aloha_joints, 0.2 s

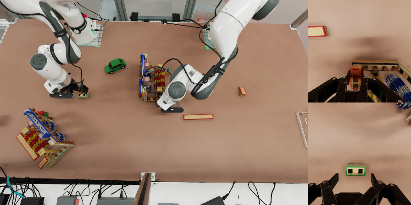R joints 4 14 3 -139 -2 153 9, 487 -458 70, 0 0 -100, -2 -100 0, 87. L joints -23 45 -16 -84 3 115 -38, 516 118 74, -25 2 -97, -1 -100 -2, 32. Camera 839 24 935, -32 0 -95, -1 100 0
[-0.396, 0.789, -0.275, -1.467, 0.054, 2.000, -0.665, 0.36, 0.078, 0.244, 0.054, -2.420, -0.030, 2.668, 0.164, 0.99]

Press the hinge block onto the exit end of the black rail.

[-0.397, 0.792, -0.276, -1.467, 0.054, 2.001, -0.665, 0.00, 0.078, 0.244, 0.054, -2.420, -0.030, 2.668, 0.164, 1.00]
